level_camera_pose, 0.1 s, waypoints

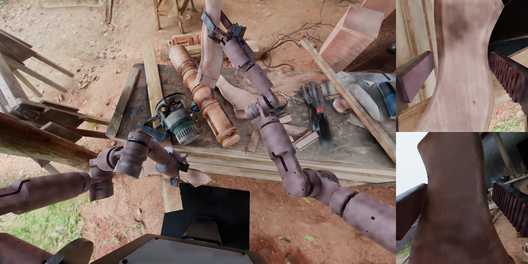R 23 327 536, -57 -36 74, 64 37 67, 70. L -103 690 102, 21 97 -11, -24 -6 -97, 65. Camera 740, -6 92 39, 100 7 0
R506582384443464574564537567070 L474672276521597489476494403065

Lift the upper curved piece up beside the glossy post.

R506582384442464573564536568029 L475674275517598489476494403025
